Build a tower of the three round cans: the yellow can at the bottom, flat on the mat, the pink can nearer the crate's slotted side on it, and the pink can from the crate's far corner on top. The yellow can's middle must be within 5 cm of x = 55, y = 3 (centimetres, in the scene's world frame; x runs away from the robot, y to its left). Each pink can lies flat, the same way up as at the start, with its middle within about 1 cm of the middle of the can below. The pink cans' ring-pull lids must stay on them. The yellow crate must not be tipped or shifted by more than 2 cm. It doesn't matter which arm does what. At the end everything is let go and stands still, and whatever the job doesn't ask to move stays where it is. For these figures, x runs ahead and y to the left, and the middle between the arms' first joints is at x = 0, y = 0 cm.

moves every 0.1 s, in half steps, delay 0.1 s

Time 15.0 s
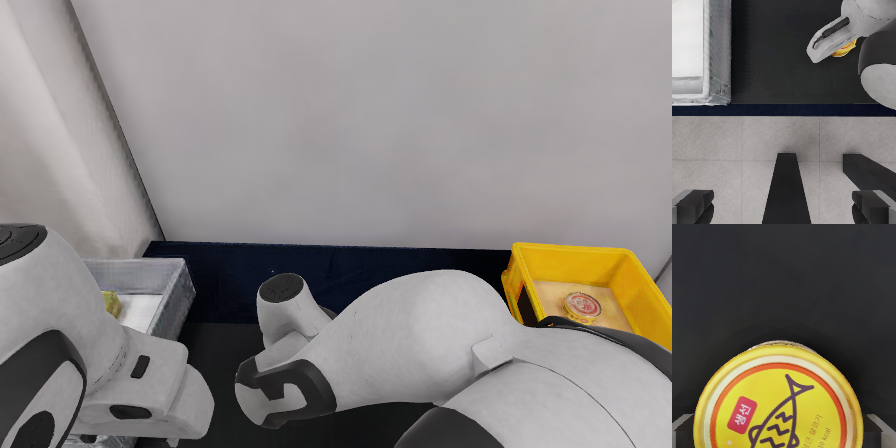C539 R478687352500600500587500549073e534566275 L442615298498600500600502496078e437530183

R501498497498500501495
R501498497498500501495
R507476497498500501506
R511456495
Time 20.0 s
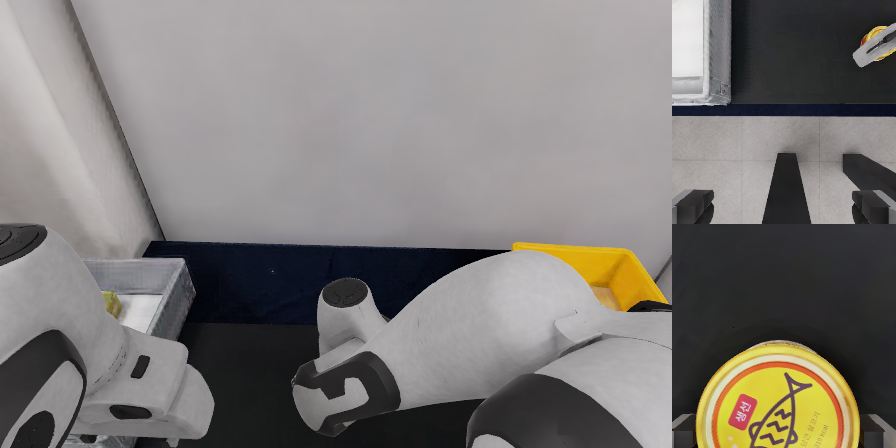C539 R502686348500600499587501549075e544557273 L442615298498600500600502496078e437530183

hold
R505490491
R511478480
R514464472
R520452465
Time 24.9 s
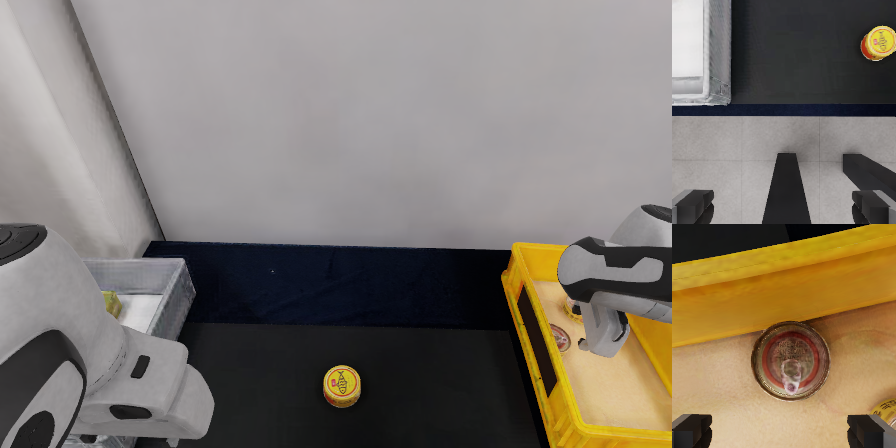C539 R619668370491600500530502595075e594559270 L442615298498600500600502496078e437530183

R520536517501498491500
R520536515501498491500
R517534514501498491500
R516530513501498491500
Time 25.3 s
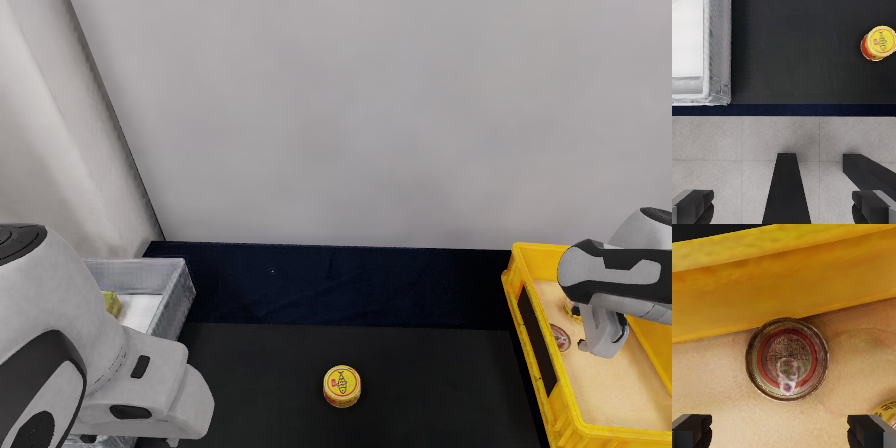C539 R620670371491600500530502595075e595560271 L442615298498600500600502496078e437530183

R516526513501498491500
R516524511502498490500
R516524511502498490500
R511522510501498493500
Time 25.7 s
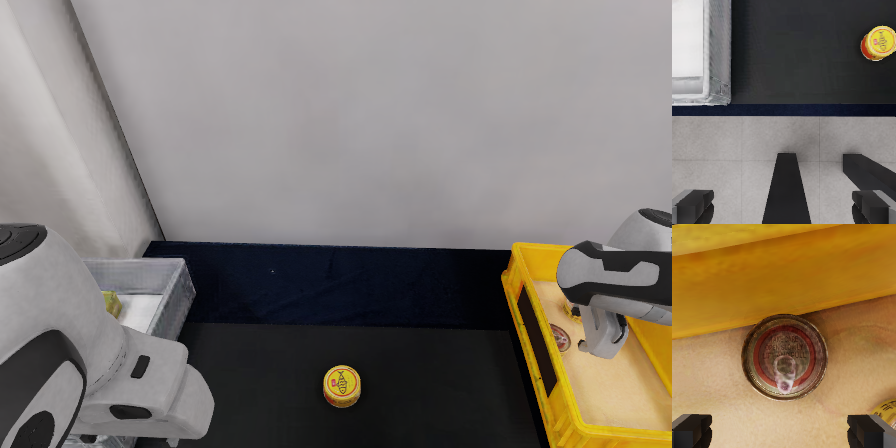C539 R621671371492600500529502596075e595562272 L442615298498600500600502496078e437530183

R506518508
R503510507
R500500504
R499496503
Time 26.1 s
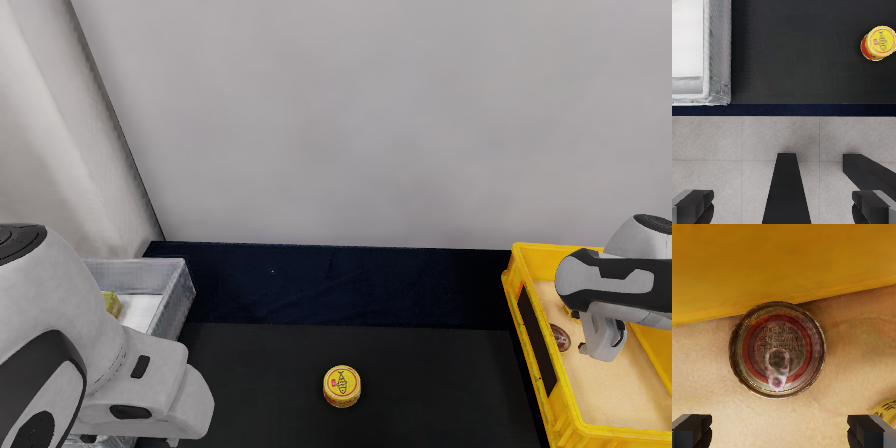C539 R623674372494600501527501596075e596564273 L442615298498600500600502496078e437530183

R497494499
R497494497
R498496494
R499496494
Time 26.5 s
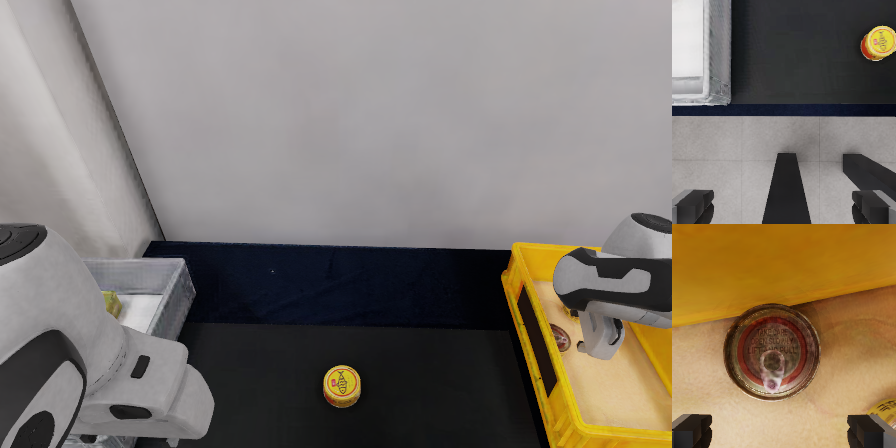C539 R622674373495600501528500596075e596564273 L442615298498600500600502496078e437530183

R499496494
R499496494
R498496494
R498496494
R493512494
R489526496
R487538495
R488546497
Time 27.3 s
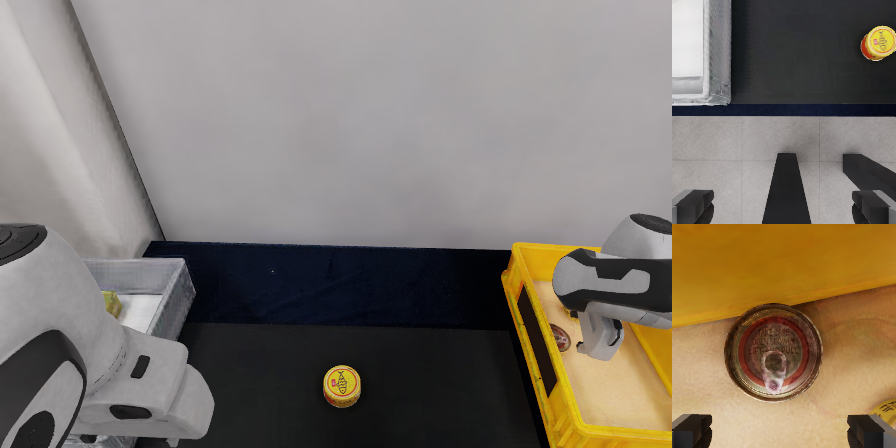C539 R622675372495600501528501596075e596564273 L442615298498600500600502496078e437530183

R491552499
R494554502
R493550505
R490544507
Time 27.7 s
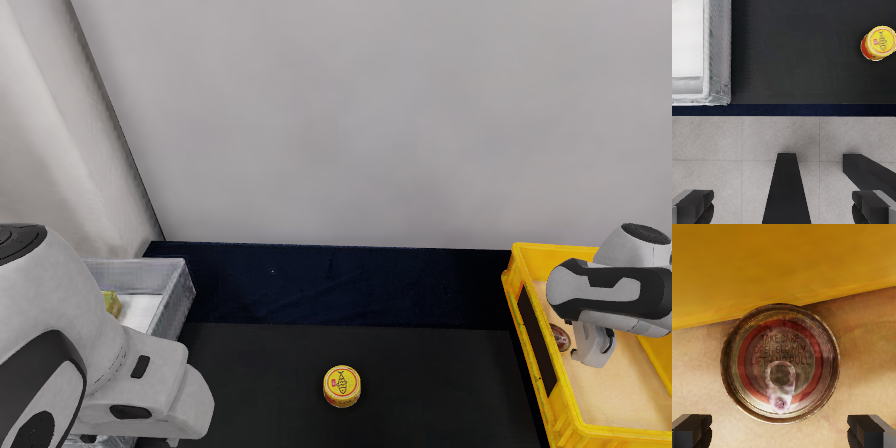C539 R620680371495600500528501596075e595566275 L442615298498600500600502496078e437530183

R485536511
R483528512
R486522513
R488518512
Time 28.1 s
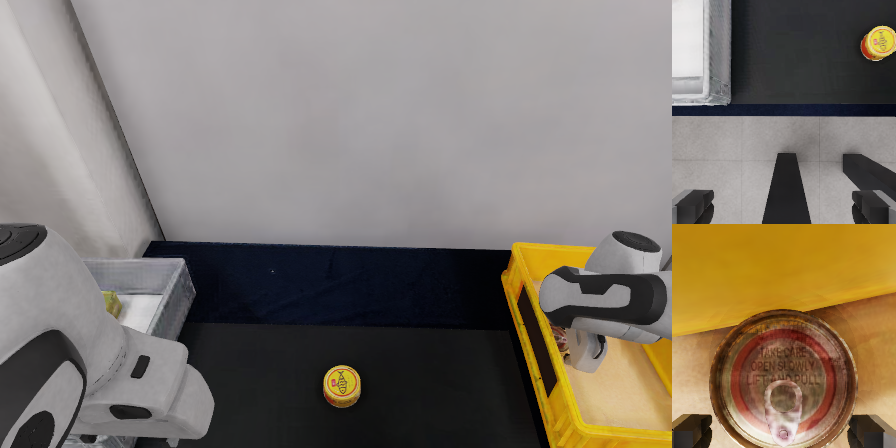C539 R618684372495600500528501596075e595568276 L442615298498600500600502496078e437530183

R488518512
R490518511
R490518511
R491518510
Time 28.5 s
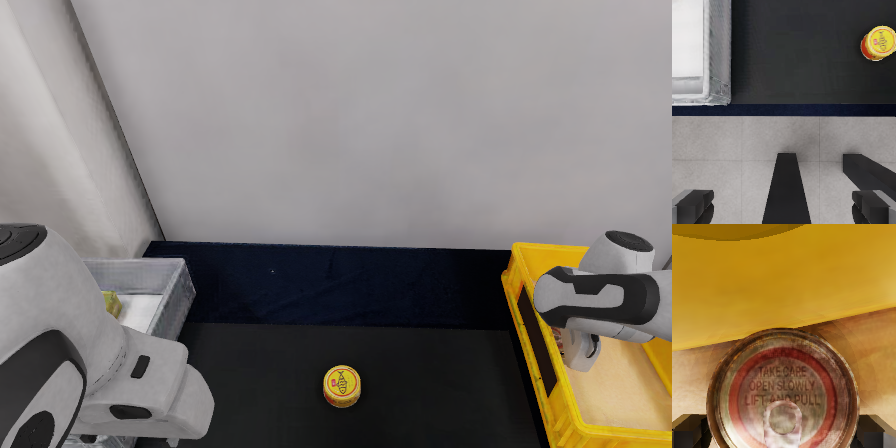C539 R616684372495600500528501596075e594568276 L442615298498600500600502496078e437530183

R495518509
R499516507
R501516506
R501516506
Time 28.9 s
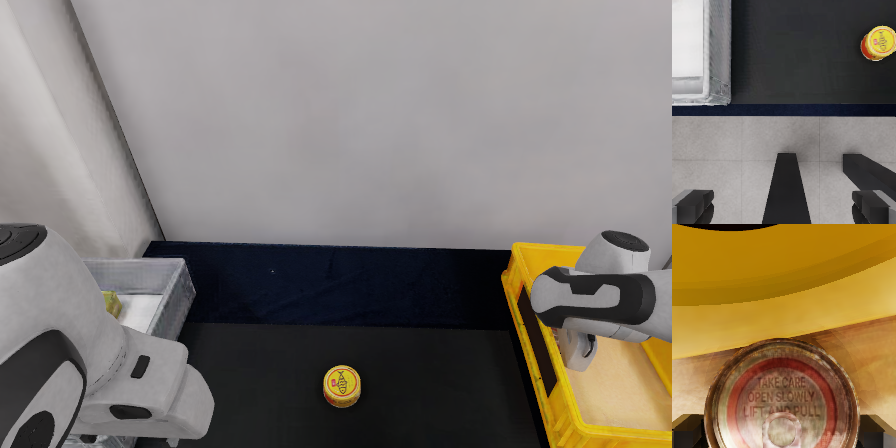C539 R615684373495600500528501596075e594568277 L442615298498600500600502496078e437530183

R501516506
R501512506
R501506506
R501500506
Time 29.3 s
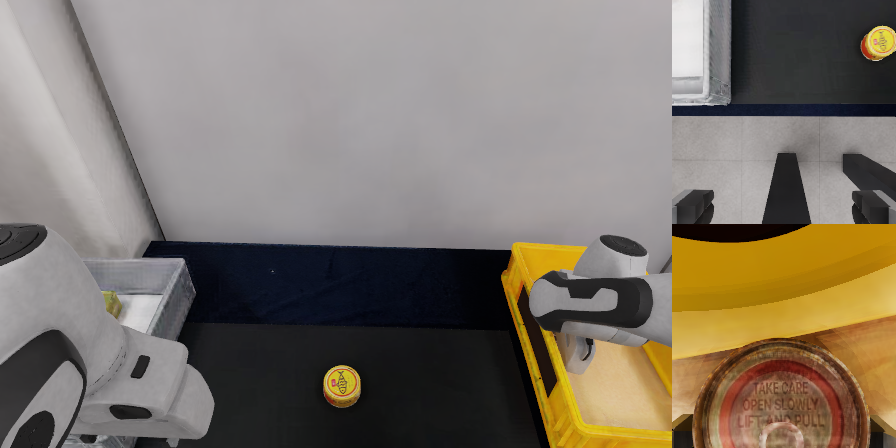C539 R615686373495600501528501596075e594569277 L442615298498600500600502496078e437530183

R502496506
R502496504
hold
hold
